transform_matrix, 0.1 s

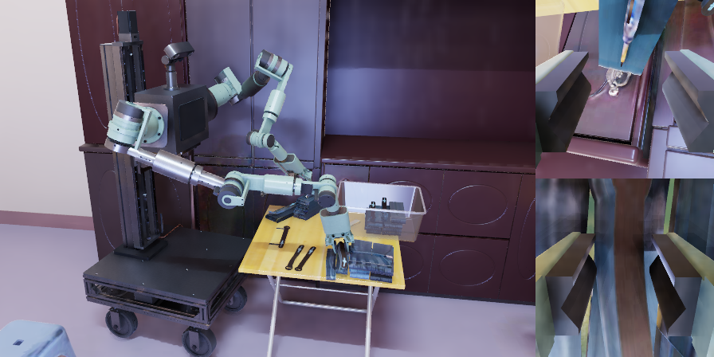R 659 -47 53, 11 38 -92, 95 22 21, 29. L 423 258 190, 24 68 -69, -97 16 -18, 39. Camera 932 -1619 905, -32 88 -34, 94 34 0
right matrix: -0.280 0.954 0.110 0.659 0.899 0.220 0.379 -0.047 0.338 0.205 -0.919 0.053; gripper: 0.029
left matrix: 0.013 -0.970 0.244 0.423 -0.716 0.161 0.679 0.258 -0.698 -0.183 -0.693 0.190; gripper: 0.039

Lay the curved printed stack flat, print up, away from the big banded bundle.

right matrix: -0.285 0.952 0.115 0.644 0.895 0.222 0.387 -0.046 0.343 0.213 -0.915 0.070; gripper: 0.000
left gripper: 0.040
